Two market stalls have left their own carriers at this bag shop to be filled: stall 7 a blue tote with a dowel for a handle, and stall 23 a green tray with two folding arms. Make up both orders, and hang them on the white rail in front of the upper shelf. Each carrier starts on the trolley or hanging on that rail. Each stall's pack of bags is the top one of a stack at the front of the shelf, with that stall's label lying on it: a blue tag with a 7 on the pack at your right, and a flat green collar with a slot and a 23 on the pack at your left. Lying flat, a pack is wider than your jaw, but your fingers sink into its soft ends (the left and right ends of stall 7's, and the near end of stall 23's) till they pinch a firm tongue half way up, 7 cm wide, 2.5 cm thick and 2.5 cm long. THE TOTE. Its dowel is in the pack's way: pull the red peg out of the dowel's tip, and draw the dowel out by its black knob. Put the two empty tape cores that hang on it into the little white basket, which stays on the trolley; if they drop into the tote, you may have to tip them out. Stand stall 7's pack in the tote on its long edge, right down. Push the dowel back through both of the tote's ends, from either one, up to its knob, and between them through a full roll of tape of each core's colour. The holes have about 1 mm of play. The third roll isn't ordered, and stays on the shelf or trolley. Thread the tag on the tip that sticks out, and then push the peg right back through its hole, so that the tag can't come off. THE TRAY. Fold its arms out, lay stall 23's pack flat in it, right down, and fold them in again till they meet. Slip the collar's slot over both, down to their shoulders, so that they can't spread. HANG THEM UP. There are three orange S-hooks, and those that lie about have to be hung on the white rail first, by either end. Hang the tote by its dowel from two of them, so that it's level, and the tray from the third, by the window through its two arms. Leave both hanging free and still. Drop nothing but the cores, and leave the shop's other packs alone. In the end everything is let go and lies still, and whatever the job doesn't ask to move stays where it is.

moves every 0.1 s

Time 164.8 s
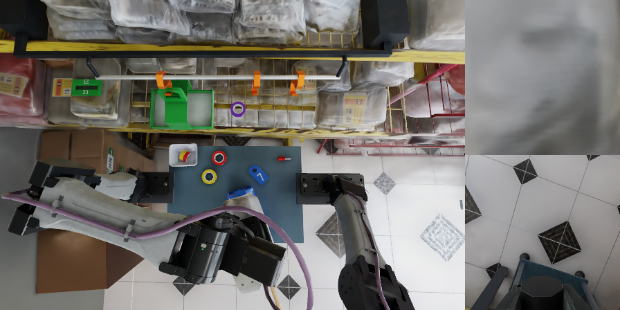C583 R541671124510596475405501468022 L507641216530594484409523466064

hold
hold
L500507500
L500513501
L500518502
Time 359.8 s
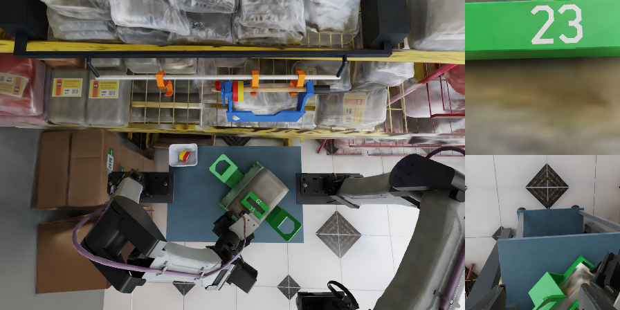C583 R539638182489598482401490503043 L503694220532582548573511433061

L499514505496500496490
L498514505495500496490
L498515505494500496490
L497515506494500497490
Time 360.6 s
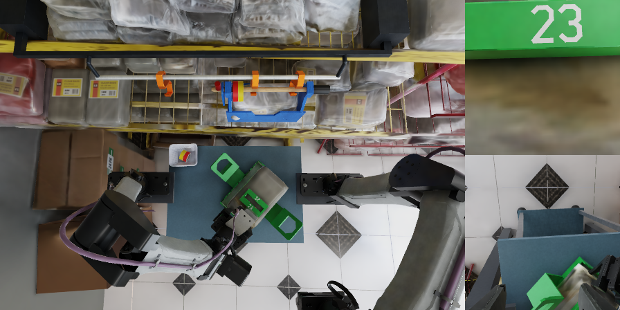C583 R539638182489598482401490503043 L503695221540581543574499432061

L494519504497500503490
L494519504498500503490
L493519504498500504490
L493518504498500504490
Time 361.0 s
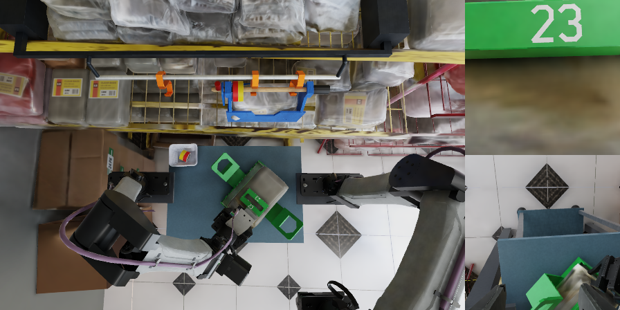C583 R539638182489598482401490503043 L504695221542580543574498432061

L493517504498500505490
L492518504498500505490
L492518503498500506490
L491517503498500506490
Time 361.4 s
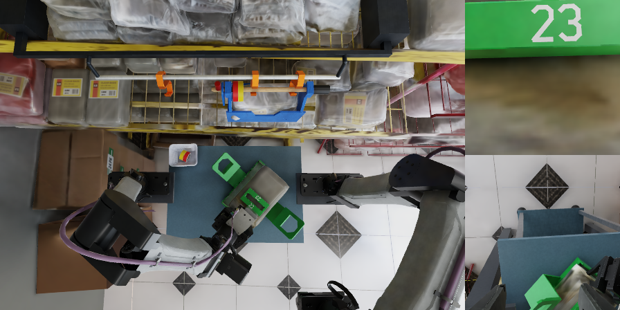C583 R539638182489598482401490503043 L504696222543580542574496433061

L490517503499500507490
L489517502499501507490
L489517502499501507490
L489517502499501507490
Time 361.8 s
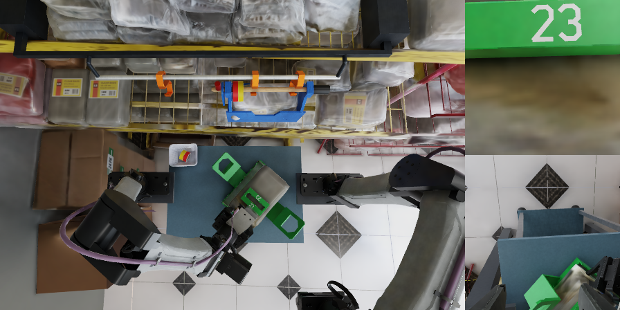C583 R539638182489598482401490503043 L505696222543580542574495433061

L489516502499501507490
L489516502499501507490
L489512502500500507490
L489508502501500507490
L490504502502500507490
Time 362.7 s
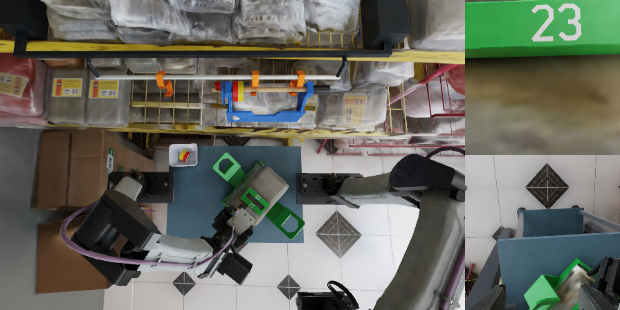C583 R539638182489598482401490503043 L504695222541580544574498433061

L491492503505500505490
L492493503504500504490
L493495504504500504490
L494496502503500503490
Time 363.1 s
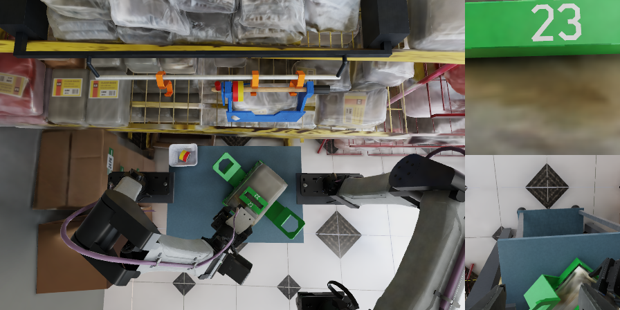C583 R539638182489598482401490503043 L503695223539580545574501433061

L495498502503500503490
L495498502503500503490
L495498502503500503490
L495498502503500503490
L495498502503500503490
L495498502503500503490
L495498502503500502490
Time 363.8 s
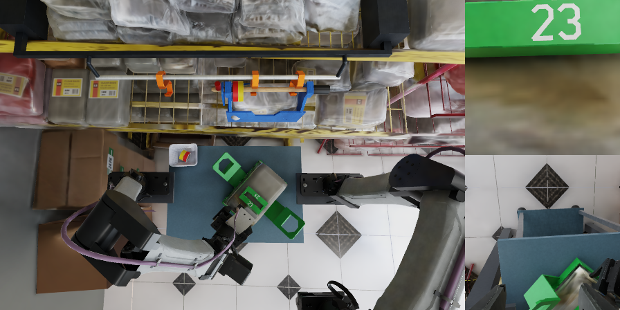C583 R539638182489598482401490503043 L502695223538580546575503433061

L496499501
L497499501
L503496498
L507495496498500495490
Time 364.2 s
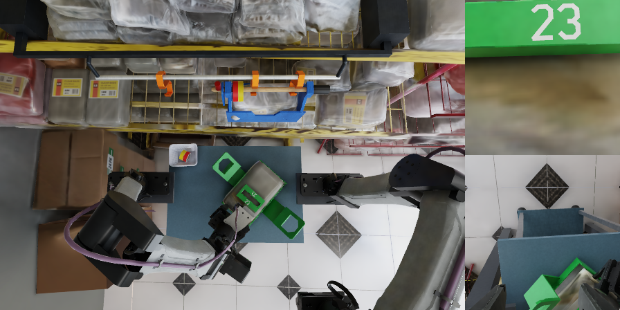C583 R539638182489598482401490503043 L500696225533580549574510434061

L508495496498500495490
L507495496498500495490
L506495496498500496490
L505495497499500497490
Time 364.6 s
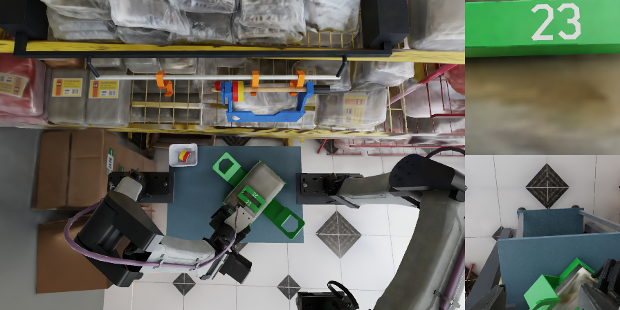C583 R539638182489598482401490503043 L501696224535580548574507434061

L504495498
L503495499
L503495499
L503496499
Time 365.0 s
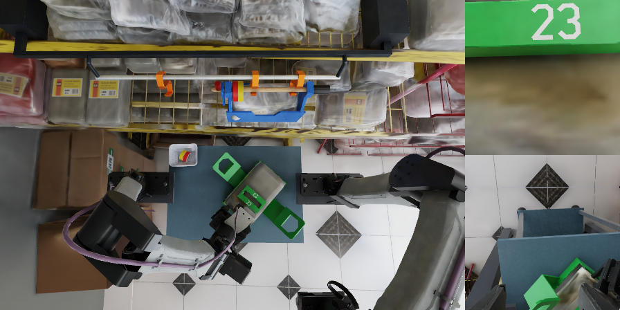C583 R539638182489598482401490503043 L501695224536580548574506434061

L502497500
L501499500
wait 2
L502500499
L502501499499500498490
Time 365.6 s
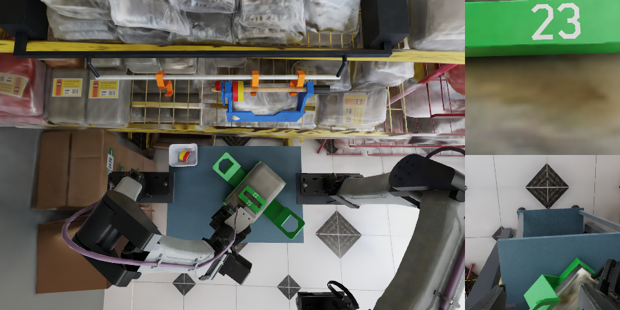C583 R539638182489598482401490503043 L501695224536580548574506434061

L502501499
L502502499
L500503500499500499490
L499504501
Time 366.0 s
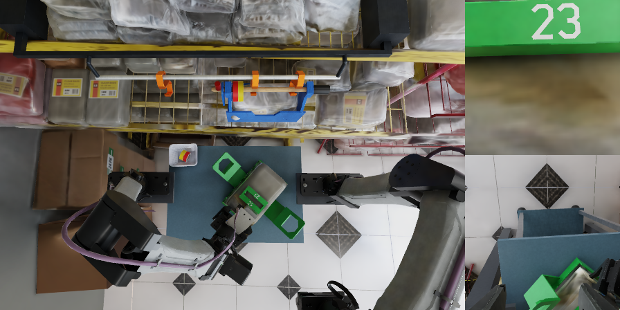C583 R539638182489598482401490503043 L503695224538580547575504434061

L499506501499500499490
L499507501
L498508502498500499490
L496509503
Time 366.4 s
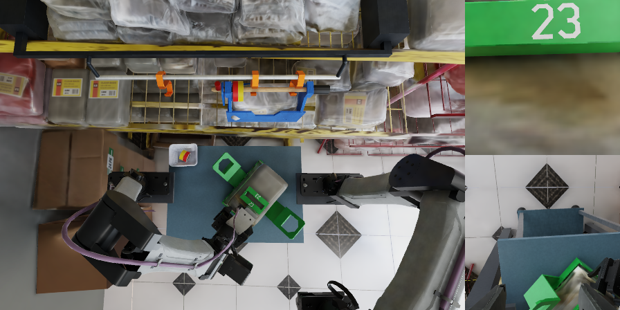C583 R539638182489598482401490503043 L504695223540579546575500434061

L495511504
L494512503499501501490
L494514504
L494516503
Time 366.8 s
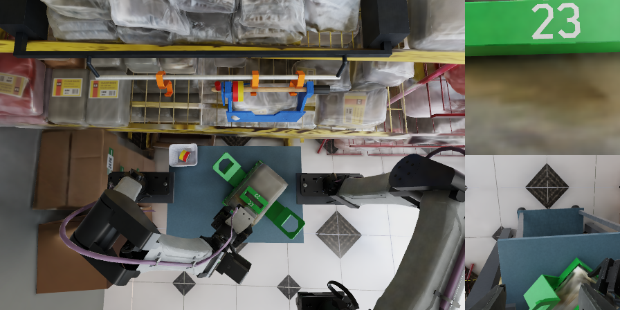C583 R539638182489598482401490503043 L504695223542579545575498434061

L494518504
L493520504501501503490
L493519504501501504490
L492519504501501505490
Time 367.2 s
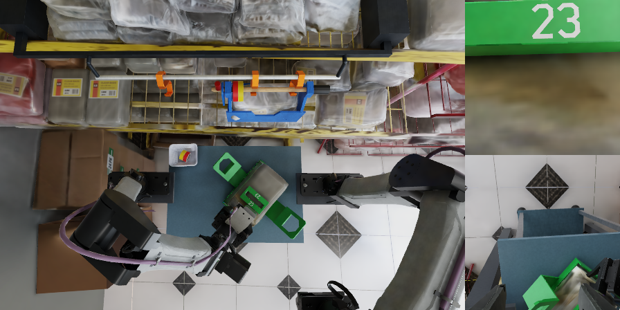C583 R539638182489598482401490503043 L504696223544578544575496434061

L491519505501501506490
L491518505501501506490
L491519504502501506490
L490518504502501506490
L490518504501501506490
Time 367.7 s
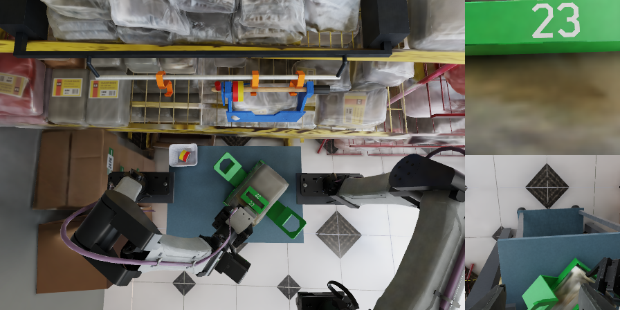C583 R539638182489598482401490503043 L505696223545577545575495434061

L490517504501501507490
L489517503500501507490
L489517503500501508490
L489517503500501508490
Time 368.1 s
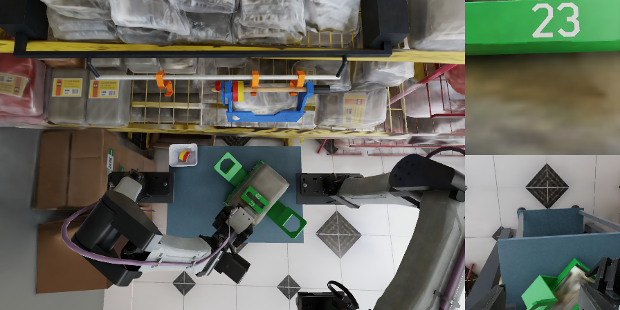C583 R539638182489598482401490503043 L505696223546577545575494434061

L488517503500501508490
L488517503500501508490
L500500500500500500490
hold
hold
hold
hold
L500500500
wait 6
L499499500499500499490
L498498500498500499490
L498497500497500498490
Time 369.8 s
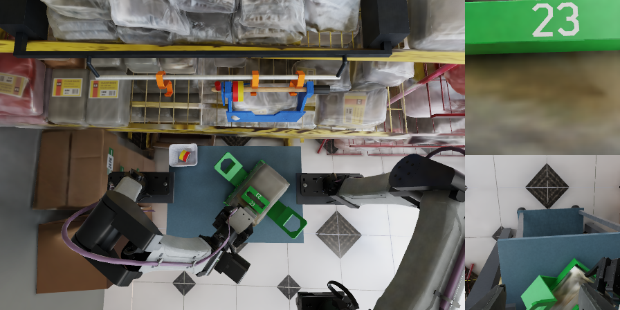C583 R539638182489598482401490503043 L505696223547576545575494434061

L497497500496500498490
L496497500496500498490
L496497501496500498490
L496497501496500498490
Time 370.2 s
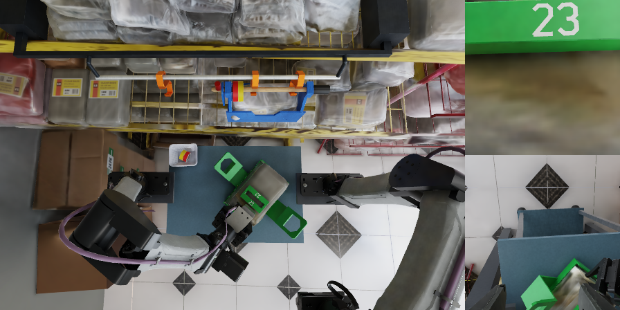C583 R539638182489598482401490503043 L505696223548576544574491434061

L496497501496500498490
L496497501496500498490
L496497501496500498490
L495497502496500498490
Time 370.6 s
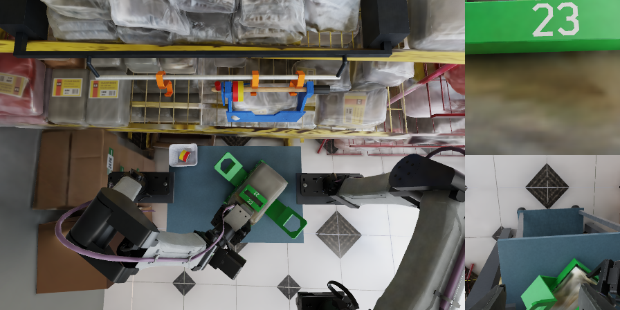C583 R539638182489598482401490503043 L504697224550576543574488434061

L495496503497500499490
L495496503
L495495502
L495495503
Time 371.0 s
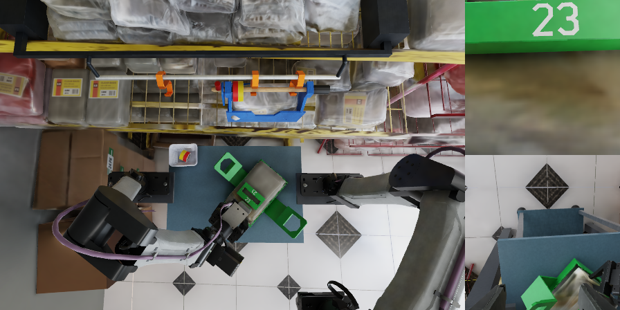C583 R539638182489598482401490503043 L502698225549577542574489434061

L497492502497500498490
L499490502497500496490
L499489503498500496490
L501490502498499496490
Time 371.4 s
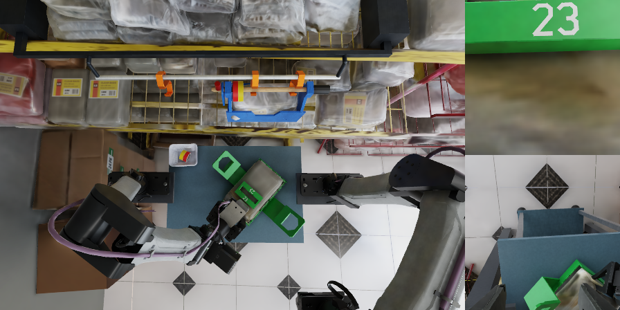C583 R539638182489598482401490503043 L500698226548577541574489433061

L503490501498499496490
L503490500498499496490
L504490500498499496490
L503490500498499496490
L503490500498499496490
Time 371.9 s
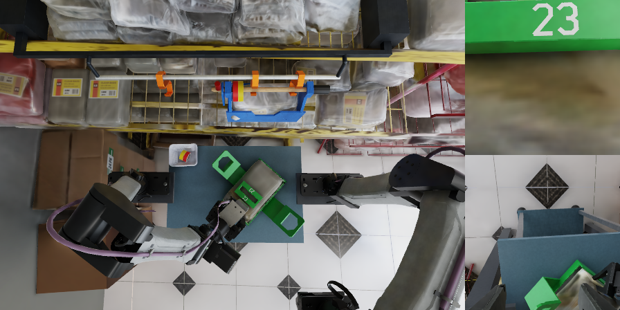C583 R539638182489598482401490503043 L500698226549577541574489433061

L504491500498499496490
L504493500499499497490
L503496500
L502498500
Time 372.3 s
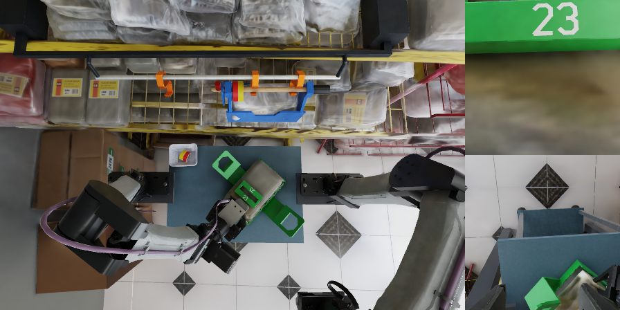C583 R539638182489598482401490503043 L501696226550577540574487434061

L502498499
L501498499
L501498500
L502498500
L502498499
L501499500
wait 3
L501500500
L501501500
L500503500
L500504500
L500505501
L499506501
L498508502
L497509502
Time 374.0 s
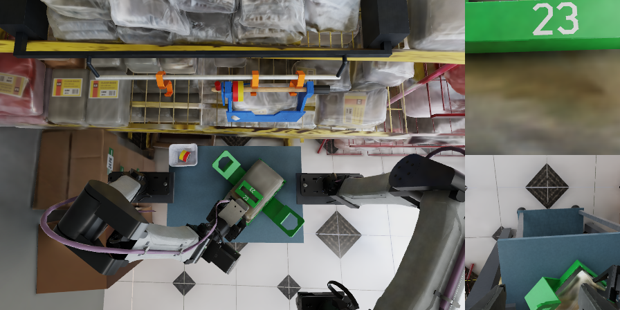C583 R539638182489598482401490503043 L501696226551577540574485434061

L497509503
L497509502
L497509502
L497509502
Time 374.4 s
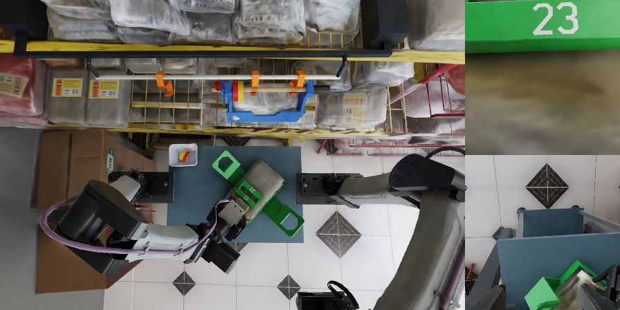C583 R539638182489598482401490503043 L501696226551576540574485434061

L497509502
L497508502
L497506502
L497503502
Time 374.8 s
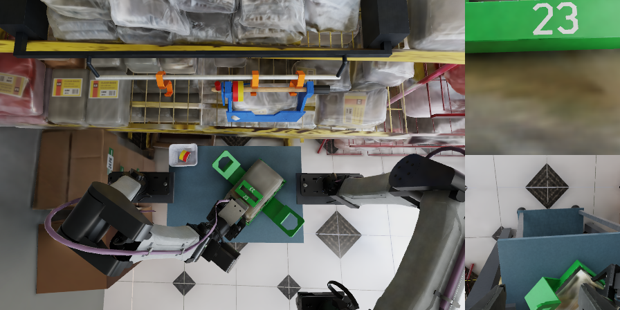C583 R539638182489598482401490503043 L501697227551576540574485434061

L497503501
L497503500
L497503500
L498502500
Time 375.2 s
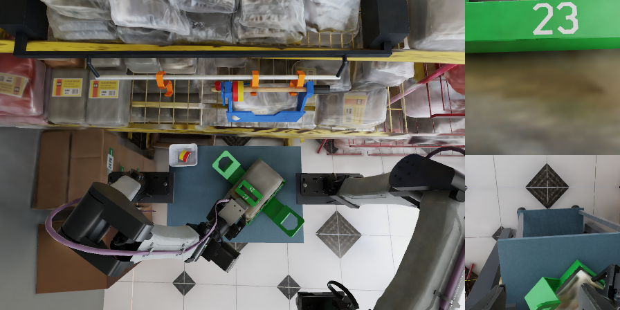C583 R539638182489598482401490503043 L501698227551576541574486434061

L498502500
L498502500
L499501499
L499501499
L499501499
L499501499
L499502499
L499501499
L499501499
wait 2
L499502499
L499502499500500502490
L499503499501500503490
L499503499501500503490
L499503499501500503490
L499504499501500503490
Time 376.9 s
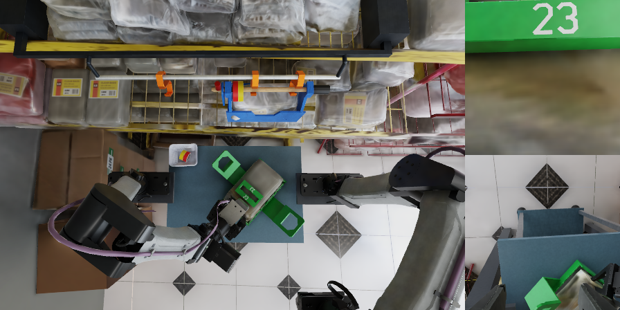C583 R539638182489598482401490503043 L501698227550576542574488433061

L499504499502499504490
L499504499502499504490
L499504499502499504490
L499504499501499503490
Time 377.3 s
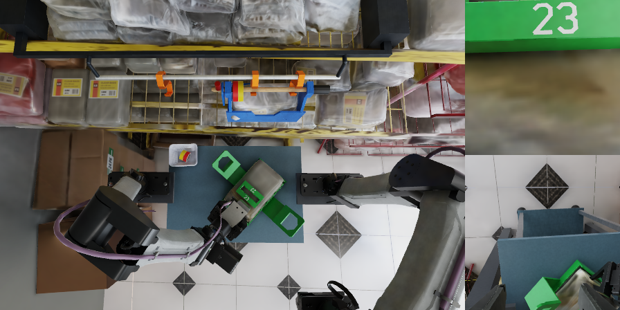C583 R539638182489598482401490503043 L501699227548576544574493433061

L499504499502499503490
L498504499502499503490
L499504499502499504490
L499504500502499503490
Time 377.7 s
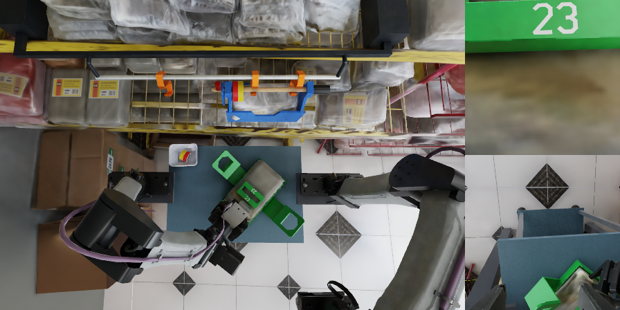C583 R539638182489598482401490503043 L501699227545576546574496433061

L499504499501499503490
L499504499501499503490
L499504499501499503490
L499503499
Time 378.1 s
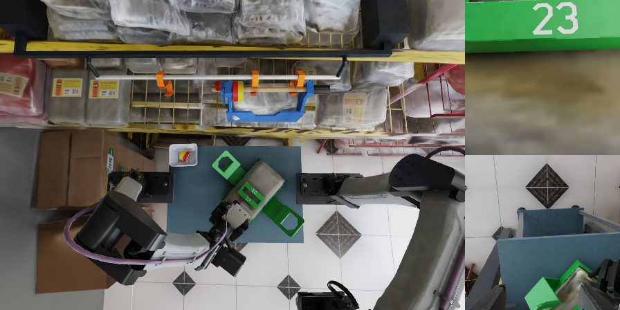C583 R539638182489598482401490503043 L502700226544576548574499433061

L499503499
L499503500
L498502500
L498502499
L498502499
